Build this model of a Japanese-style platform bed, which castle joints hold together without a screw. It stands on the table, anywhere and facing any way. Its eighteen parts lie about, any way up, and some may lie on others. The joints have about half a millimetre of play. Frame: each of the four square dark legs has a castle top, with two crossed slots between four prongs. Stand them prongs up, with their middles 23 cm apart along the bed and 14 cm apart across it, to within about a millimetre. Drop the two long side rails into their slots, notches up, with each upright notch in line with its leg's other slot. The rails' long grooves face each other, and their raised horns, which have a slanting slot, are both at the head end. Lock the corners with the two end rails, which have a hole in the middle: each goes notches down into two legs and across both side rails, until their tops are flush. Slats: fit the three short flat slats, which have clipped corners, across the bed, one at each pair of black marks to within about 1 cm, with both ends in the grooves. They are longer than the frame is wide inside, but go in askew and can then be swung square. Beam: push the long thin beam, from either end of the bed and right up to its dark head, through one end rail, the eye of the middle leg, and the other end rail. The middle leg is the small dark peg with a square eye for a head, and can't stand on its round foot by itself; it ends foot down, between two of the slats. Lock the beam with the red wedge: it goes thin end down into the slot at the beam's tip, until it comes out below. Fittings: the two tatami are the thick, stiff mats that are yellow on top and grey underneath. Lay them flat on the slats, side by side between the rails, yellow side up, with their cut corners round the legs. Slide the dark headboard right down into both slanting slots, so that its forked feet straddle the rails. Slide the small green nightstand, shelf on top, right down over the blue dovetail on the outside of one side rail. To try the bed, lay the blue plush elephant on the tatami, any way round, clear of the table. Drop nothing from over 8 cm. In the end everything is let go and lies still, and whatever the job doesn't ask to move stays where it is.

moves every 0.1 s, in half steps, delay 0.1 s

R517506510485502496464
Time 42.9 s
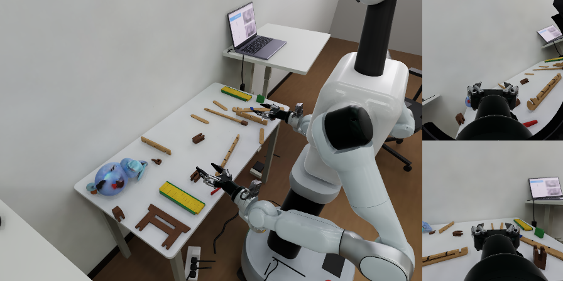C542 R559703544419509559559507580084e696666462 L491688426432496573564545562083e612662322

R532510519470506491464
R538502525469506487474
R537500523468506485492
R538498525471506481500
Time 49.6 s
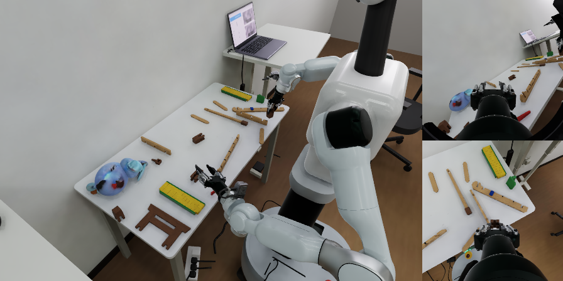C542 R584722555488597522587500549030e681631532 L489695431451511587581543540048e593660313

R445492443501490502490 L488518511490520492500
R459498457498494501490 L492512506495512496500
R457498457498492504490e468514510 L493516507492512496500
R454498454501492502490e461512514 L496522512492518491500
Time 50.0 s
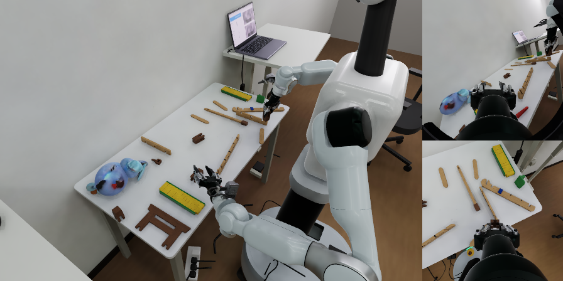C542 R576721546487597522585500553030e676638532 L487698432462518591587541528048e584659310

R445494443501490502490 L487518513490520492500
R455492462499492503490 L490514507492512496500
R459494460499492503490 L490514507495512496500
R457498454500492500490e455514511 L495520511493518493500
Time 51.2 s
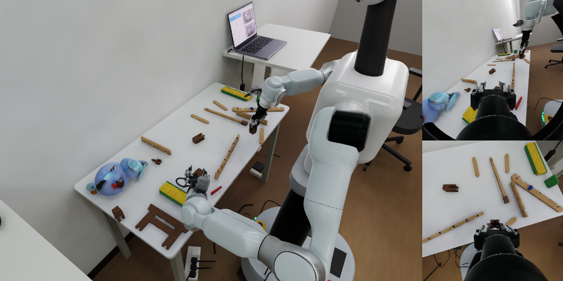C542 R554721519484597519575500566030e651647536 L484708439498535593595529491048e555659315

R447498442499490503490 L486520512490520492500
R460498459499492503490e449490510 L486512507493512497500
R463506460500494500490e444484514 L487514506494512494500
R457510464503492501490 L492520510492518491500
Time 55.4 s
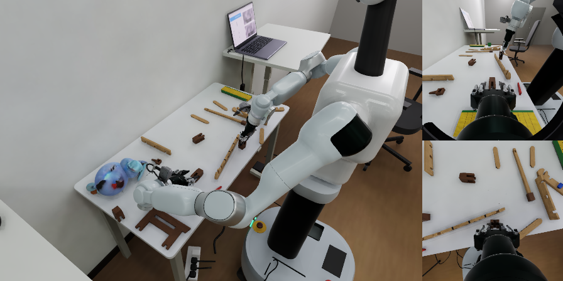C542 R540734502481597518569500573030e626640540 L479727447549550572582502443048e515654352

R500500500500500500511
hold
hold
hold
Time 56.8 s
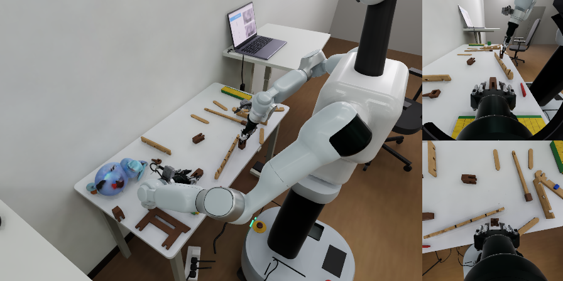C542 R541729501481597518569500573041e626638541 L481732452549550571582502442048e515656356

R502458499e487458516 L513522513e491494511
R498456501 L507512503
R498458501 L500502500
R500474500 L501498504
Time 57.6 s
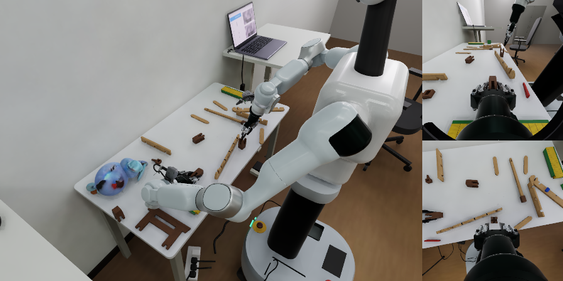C542 R542717500481597517569500573041e623627545 L483736454550550571582501442030e514655358

R499484503 L497502495498500501471
R499482503e488464508 L498500497500498500471
R498482501e484456508
R494484506
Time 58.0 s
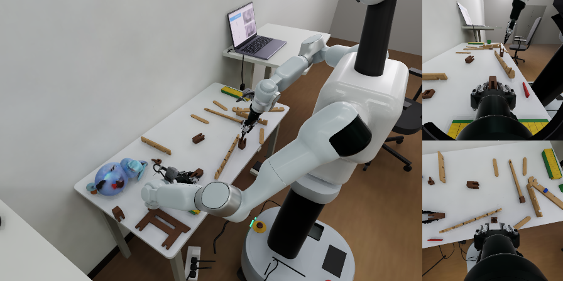C542 R542715500481597517569501572041e622623546 L483736454550550571581501442030e513654358

R494490502
R499498498 Le491490501
R501500497 Le494492502
hold
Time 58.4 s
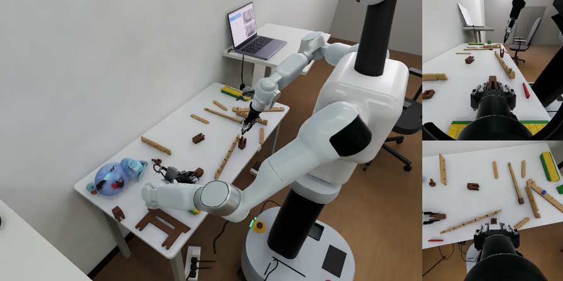C542 R542713501481597518569500572041e621620547 L483736454550550571582501442030e512653358

hold
hold
hold
hold
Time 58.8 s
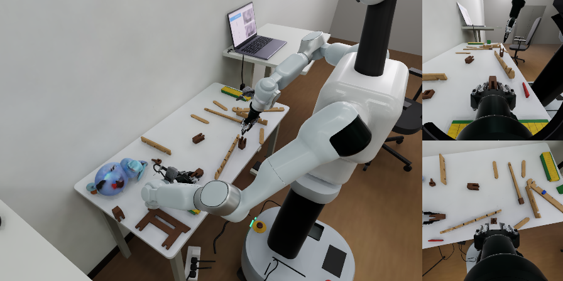C542 R542713501481597518569500572041e621620547 L483736454550550571581501442030e512653358

hold
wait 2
R478504507499486506507 L501472502499502503490
R457506512499472510507 L502444503500506507490
R453508527502470513505 L507452503499516520490
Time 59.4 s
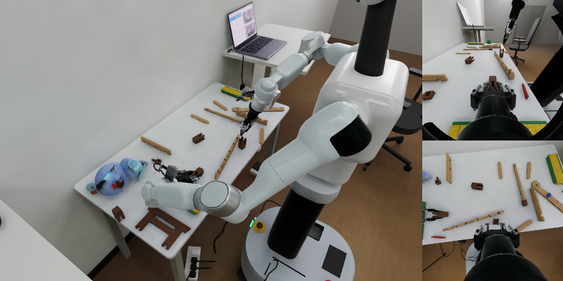C542 R538713500477596515562503578045e622619547 L483733454550551570581502442030e512652356

R452508530502468513500 L512474507497524528490
R455510530502468513500 L518486509498526530490
R454510531502470513500 L516488509500526532490
R455510530502470513500 L513492505498526533490
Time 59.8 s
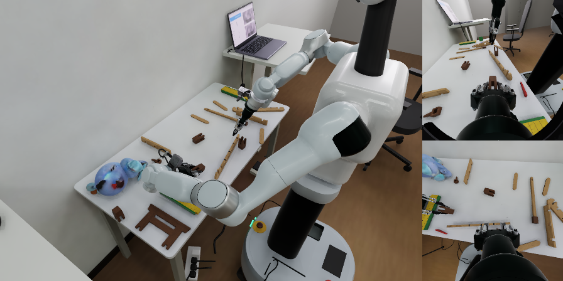C542 R529714502465593509543508590047e625618548 L485728455549560563572513432030e510647351

R454510531502470513500 L514490507497524531490
R455510533502470513500 L516488509498524530490
R454510531502470513500 L516490506498526530490
R454512531502470513500 L516492506498526533490
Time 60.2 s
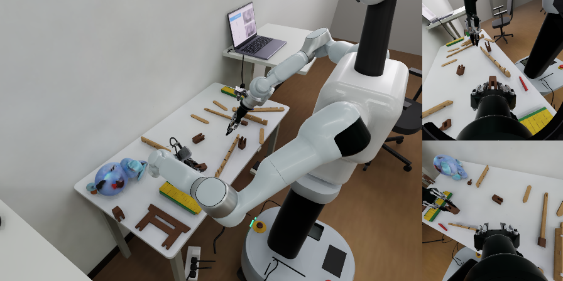C542 R518716505454589497515511598047e627616548 L487727456543573552552527419030e508643349

R452512532502468513500 L514492507498526533490
R452512532501468512500e474476501 L517490508498526530490
R451510531502468513500e466474499 L516490509498526530490
R446506531504468514500 L514490507497524531490
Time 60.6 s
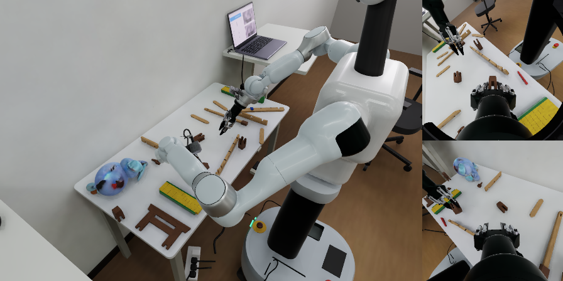C542 R509718509448584484489513599047e625614548 L489725457534583544529535411030e507640347

R447506528503468512500 L516492509497524531490
R446508527502468513500 L516492509500526532490
R446510527503468515500 L517492508498526530490
R449514525504468514500 L516490506497524531490
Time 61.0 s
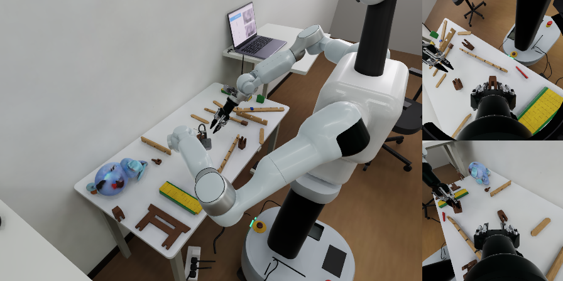C542 R499719512445578471464509593047e617613547 L491724458521590538505537407030e506638347

R450514522503466512500 L514490507497524531490
R450516522501466512500 L516492506497526531490
R448516523502468513500 L516494506497526531490
R457538519502476511500 L517492508497526531490
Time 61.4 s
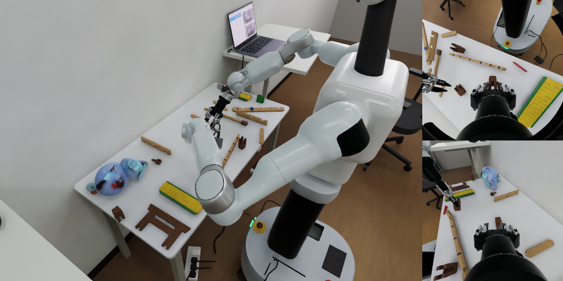C542 R489720516446572457442504581047e606617543 L493722459505594533480533408030e505637347

R467558512502482506500 L517492508497526531490
R485546503501490502500 L518492509498526530490
R494524499 L520492508498524530490
R499504498 L519492507497524531490
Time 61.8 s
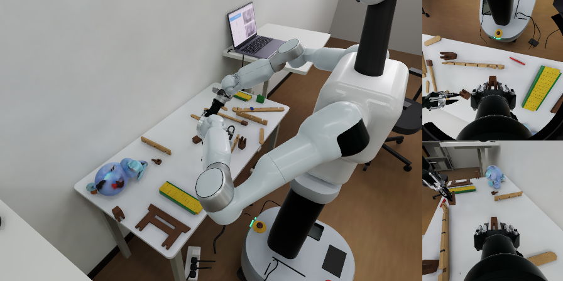C542 R484727518448570452433501574047e596624536 L494721461489594531458524413030e505636347

R501502504 L521494510497526531490
L518494509498526530490
L519496507497526528490
L518506505496524529490
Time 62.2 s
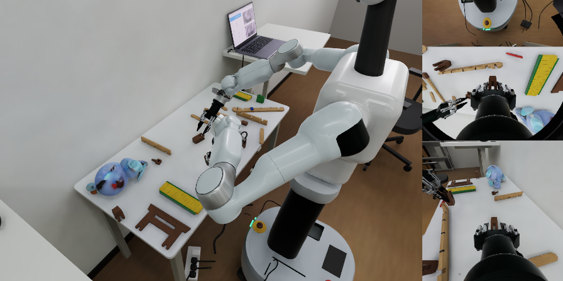C542 R484728518448570452433501574047e596624536 L496719462475591533441513420030e505637348

L519516507496522529490
L517532503497514514490
L513538501
L499534498
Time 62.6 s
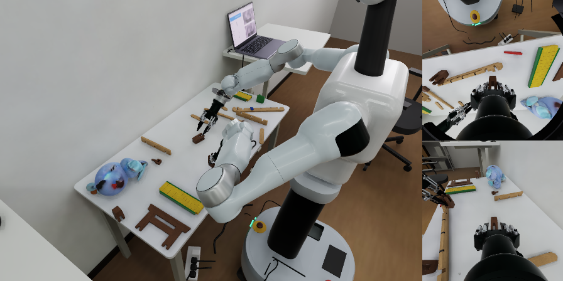C542 R484728518448570452433501574047e596624536 L500721463464586536429500430030e505639350

L500528500
L499524498e510518501
L500520500e509516499
L500518500
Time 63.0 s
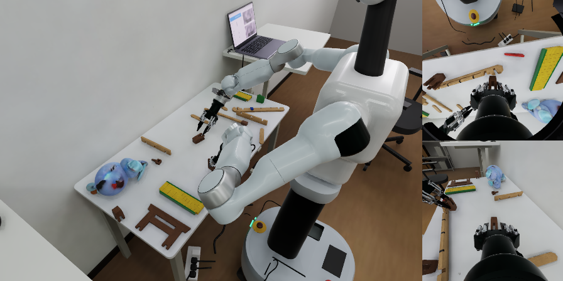C542 R484728518448570452433501574047e596624536 L500727463464587535429499430030e506641351

L498516501
L500518500
L500516500
L500508500
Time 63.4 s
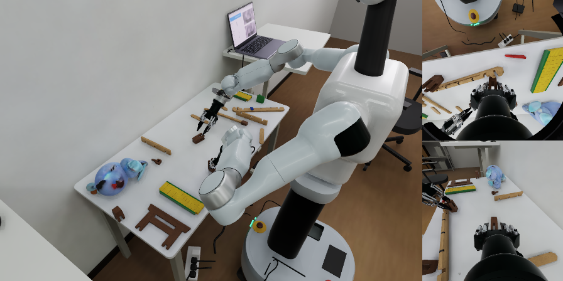C542 R484728518448570452433501574047e596624536 L500730463464587535429500430030e507643351

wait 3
L498504501
L498508501
L500508500
L500506500
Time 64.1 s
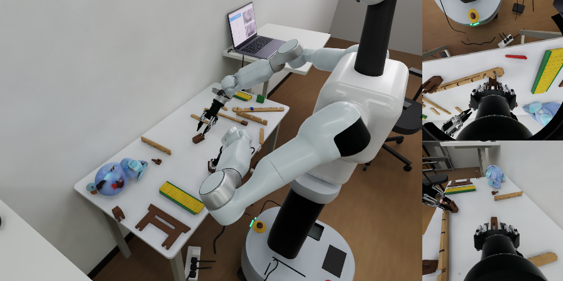C542 R484728518448570452433501574047e596624536 L499731463464587535429499430030e507643351

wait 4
L502502499
L503500501
hold
hold
hold
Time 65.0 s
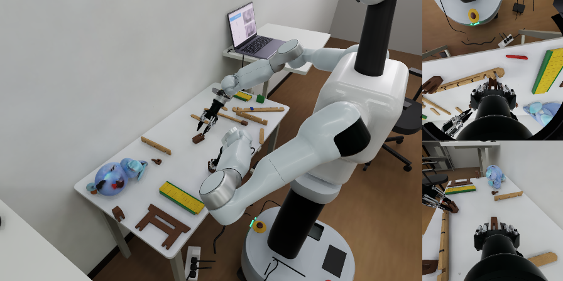C542 R484728518448570452433501574047e596624536 L500732464464586535429499430030e507643351

hold
L501502497500498500514
L501502497500498500513
L502500499500500500511
hold
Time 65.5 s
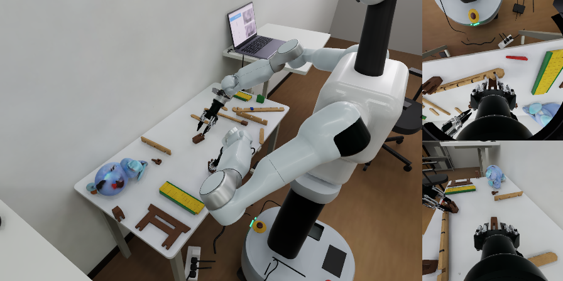C542 R484728518448570452433501574047e596624536 L500732463464587535429499429038e508644351

hold
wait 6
R492514491 L502486496
R484530484 L506470491
R482538476 L509460492
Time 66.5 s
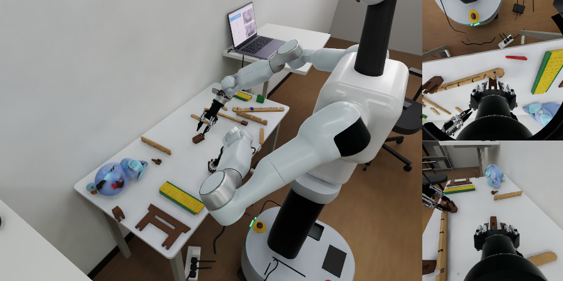C542 R483729519448571452433501574047e595625535 L500730463464587535429499429041e507643351

R483536475 L510460493
R485526481 L511460491
R487520485 L509460489
R489510488 L511460491
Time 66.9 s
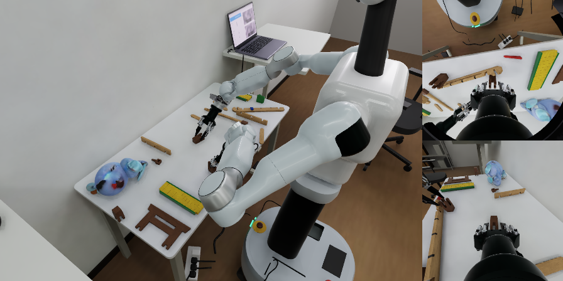C542 R481736516448571452433501574047e591630530 L502723461464587535429499429041e507640348

R494504492 L510464493
R497498492 L507476496
R498498497500500500460 L502480499
R498498497500500500460 L499480498
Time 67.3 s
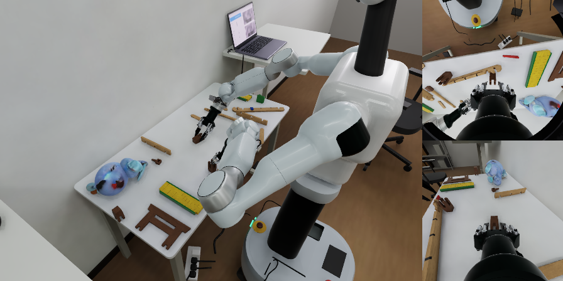C542 R480737515448571452433501574042e590631529 L504717459464586535429500429041e506638347

R497498499500500500464 L498478501
R497498499500500500471 L499482498
R499498498500500500471 L500484500
R500500500500500500471 L499484498
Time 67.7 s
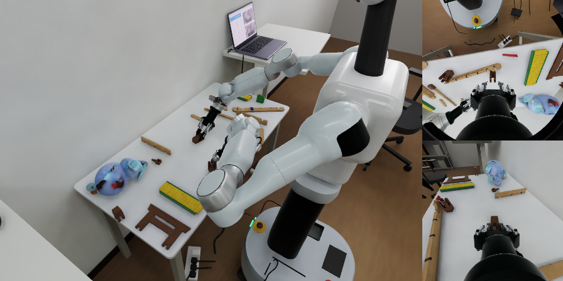C542 R480737515448571452433501574030e590631529 L504713459464586535429500429041e506637346

L500484500
L499488498
L499496498
hold
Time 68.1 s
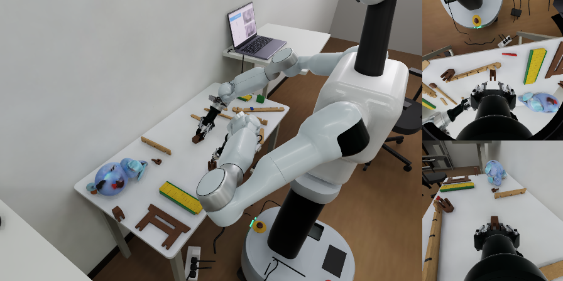C542 R480736515448571452433501574030e590631529 L504711460464586535429500429041e505636346

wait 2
R504478499503498501490 L473500482499500498506
R508454502506496501490 L449500467496498498506
R504450507506496501490 L443500469497496499505
R507470514513492501490 L448500472499498498500
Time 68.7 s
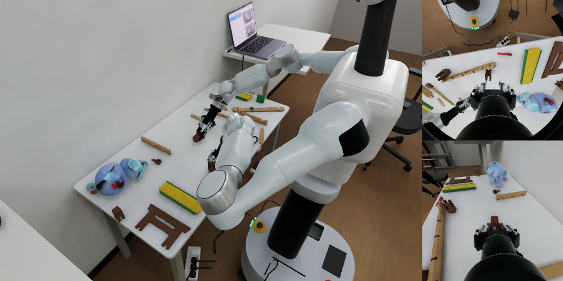C542 R481733513449571452432500573030e591628532 L500711456465587534429500429046e506633343

R514490510522486500490 L441502462496498498500
R515492504523484499490 L428500457496498498500
R507490503512490499490 L454498475
R509494506513490501490 L453498474497498499500
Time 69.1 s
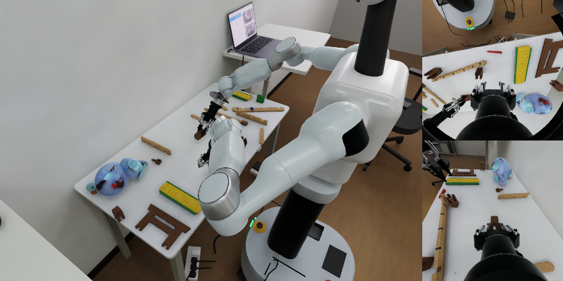C542 R483729515453577457426491566030e592620535 L488711449467589533429500429047e507628336

R516500509519486499490 L448500470498498497500
R516496506522484500490 L428500457496496498500
R506494506514492500490 L453500474
R509496503514490500490 L454500475497498499500
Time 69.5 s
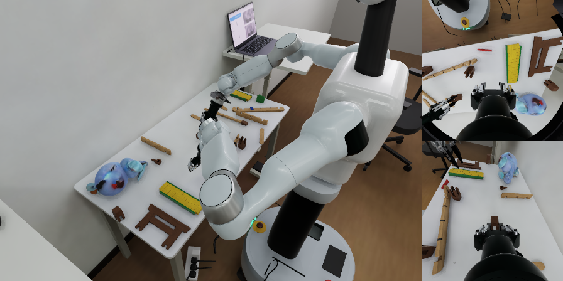C542 R485729516456582462420484559030e592616536 L478711443468590531430500429047e508624331

R514498507519486499490 L447500468e499470488
R516496506522484500490 L427500455496496498500e499464484
R508494504514490500490e506488506 L453500469
R509496503514490500490e506490506 L455500472
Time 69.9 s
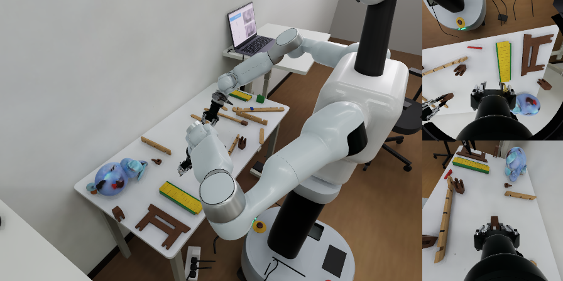C542 R488729517459586469416478549030e591612536 L469711437470591529430500429047e508619329

R513496505517488500490 L449502467498500497500
R519498504519484499490 L430502453495498496500e497472495
R511496505513490501490 L452500472e494474502
R509496506514490500490 L451500470
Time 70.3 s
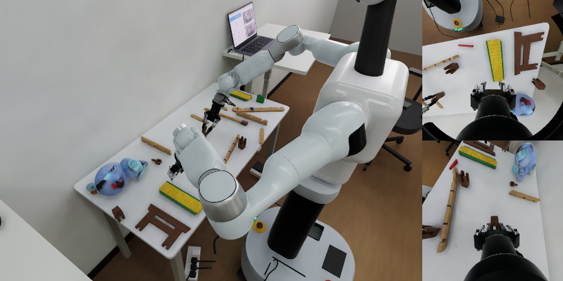C542 R490729518462589475412473539030e592608537 L460711431472592528430500429047e508616328

R514498507519486499490 L446502466496498498500
R515496504522484500490 L430502453496496498500
R507496500513490501490 L452500472
R508496497514490500490 L456500470497498499500e491472508
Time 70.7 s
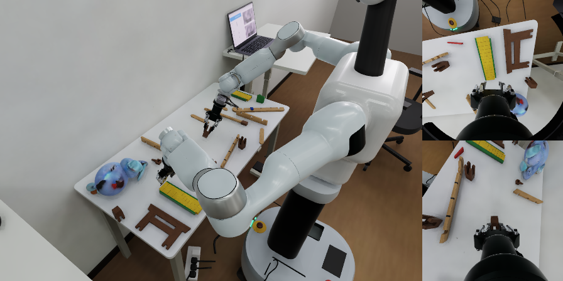C542 R493729520464592483409469528030e592604537 L450711425473593526430500428047e507613328

R512498504519486499490 L447500468496498498500e482458517
R514496500522482500490 L427498455494498499500
R508496502513490501490 L452498472
R509496499513490501490 L454500471497498499500
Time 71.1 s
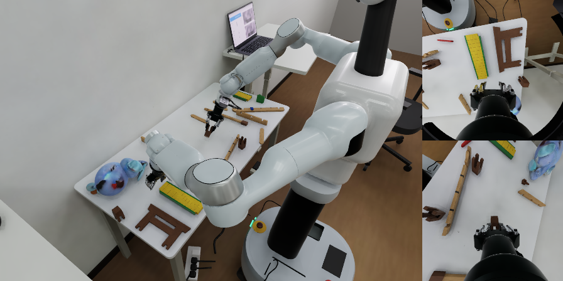C542 R495729521465593491407467516030e591601536 L440711419475594524431500428047e505607331

R512496504519486499490 L448502470498500497500e482466527
R516496502521482498490 L428500454494498499500e479460533
R506496498514488500490 L449498467
R507496500514490500490 L453498469497498499500
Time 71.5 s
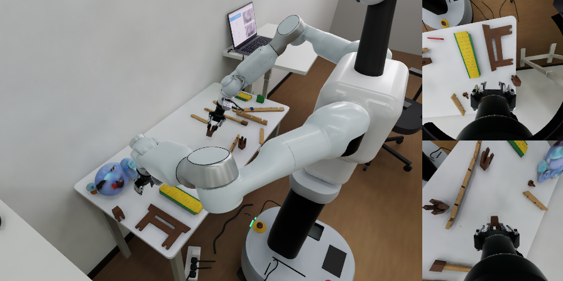C542 R498729522466594499406466504030e589597536 L431711413477595523431500428047e502602335

R511498502519486499490 L447502468498498497500
R514496500522482500490 L428500457496496498500e480480545
R508498497513488501490e499492498 L454500471e484476537
R509498499513488501490e499494498 L449496467496498501500
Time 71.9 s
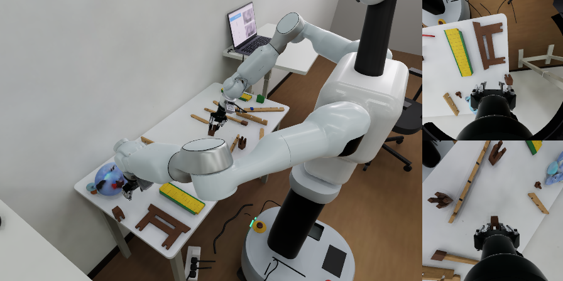C542 R500728523466594507406466493030e588594534 L423712408479595522431502428047e500600339

R512498504519486499490 L445500465496500498500
R518498502521484498490 L428500454494498499500
R508496497512490499490 L455502465e486490543
R512496499517486500490 L461520471e484500552
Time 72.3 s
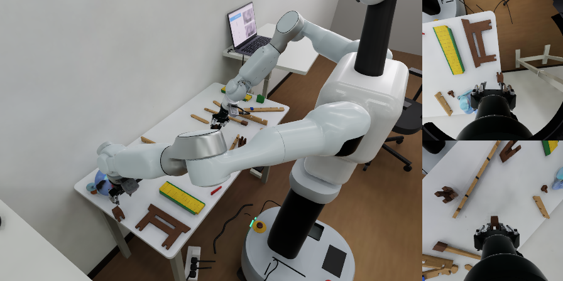C542 R502728524465593515407468480030e587592533 L412712401480596520431501427047e497599348

R516496506527480501490 L457538471494500499500
R517500496519484499490 L464536471494498499500
R515498497521482498490e493496493 L479516480
R518494505529478500490e489494491 L493502493
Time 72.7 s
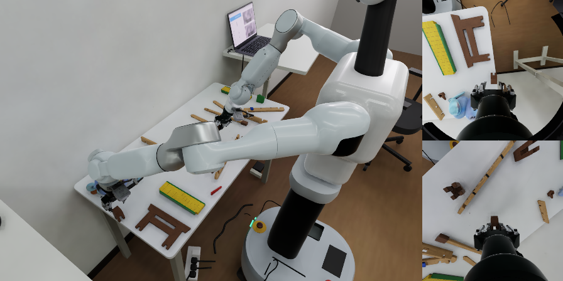C542 R505728525463590525410472466030e584590531 L405717397481597518432500427047e494601357

R526500499531476499490
R528502498532474498490 Le497488517
R524498500532474498490 Le496486519
R525498498532474498490e478502481 L498500497
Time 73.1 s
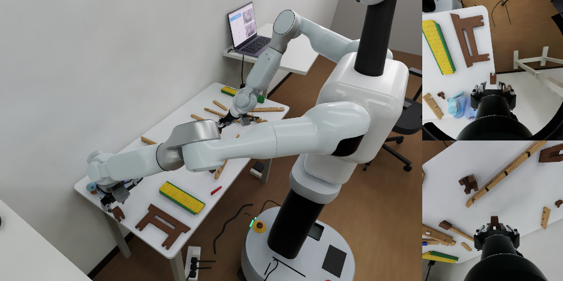C542 R508727527459583536416480450030e581588528 L405717397481596518433501426047e494601358

R523500499532474498490e483514485
R527508497529476497490
R522518497519482497490
R512522492511490498490e499532503 Le496486519
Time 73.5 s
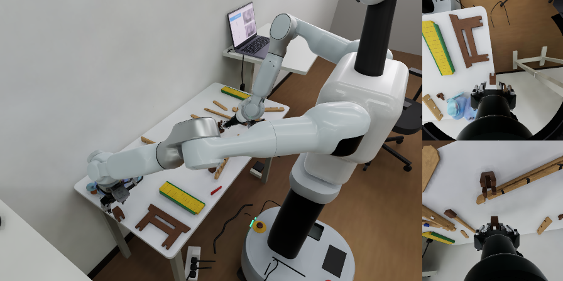C542 R513726529452574548426495432030e576590524 L405717396481597517432500427047e494600359

R505520497506494498490e513538520 Le496486522
R506520498 L498498497
R507518503503500501490
R503514501504498502490
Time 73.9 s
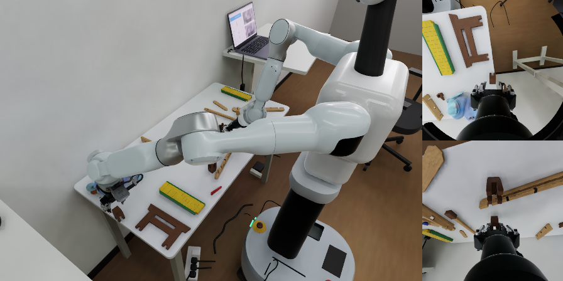C542 R514730528451572549429500429030e577595525 L405717397481597517432499427047e494599361

R504518499503498501490
R504512502
Re508510509 Le498492516
Re508504509 Le497492514
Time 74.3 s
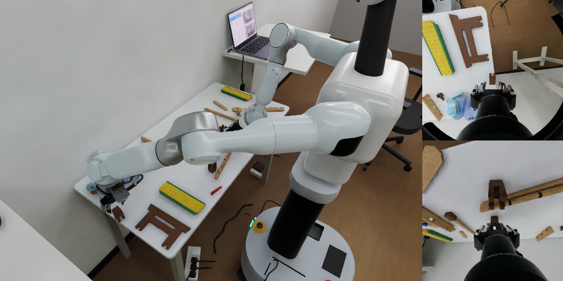C542 R515732528450571550430501428030e578599526 L405717397481597518432500426047e494598361

hold
hold
hold
hold
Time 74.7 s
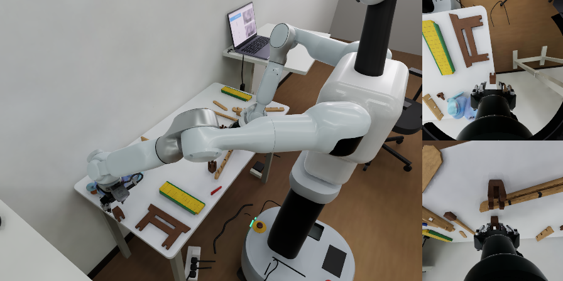C542 R515732528450571550430501428030e579600527 L405717397481597517432500427047e493597363

hold
hold
hold
hold
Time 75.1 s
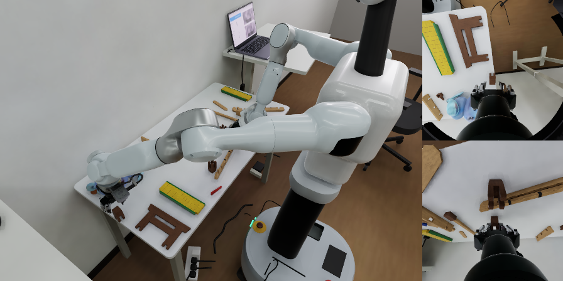C542 R514732528450571550430501428030e579600527 L405717396481597517432500427047e493597363

R500502500
R500504500
R500504500e522522519
R500504500e529526526
R507506503
R507506503
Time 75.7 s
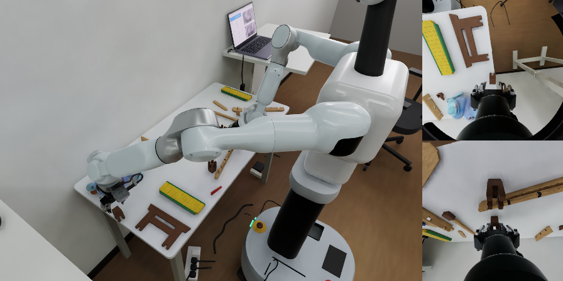C542 R514732528449570550431501428030e582603530 L405717397481597517432500427047e493597363

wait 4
R502500499
Re516512513
Re516512513
R504502502
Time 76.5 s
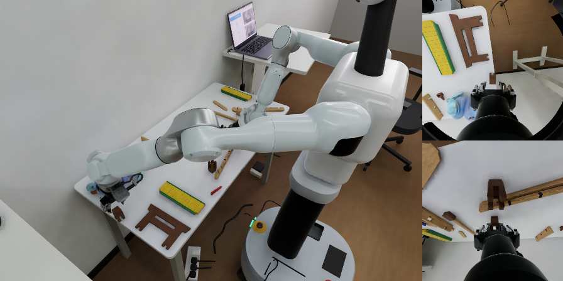C542 R514733528450571550430501428030e583605531 L405717397481597517432500427047e493597363

hold
hold
hold
hold
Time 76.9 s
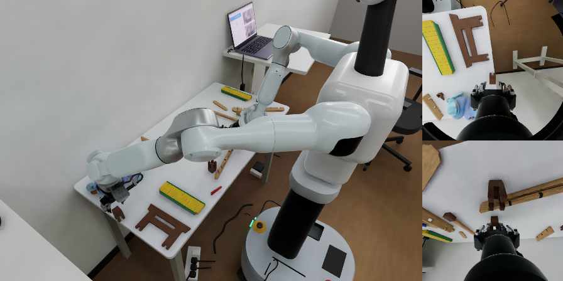C542 R515733529450571550430501429030e584605532 L405717397481597517432500427047e493597363

hold
hold
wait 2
R499500498500500500514
R500500500500500500513
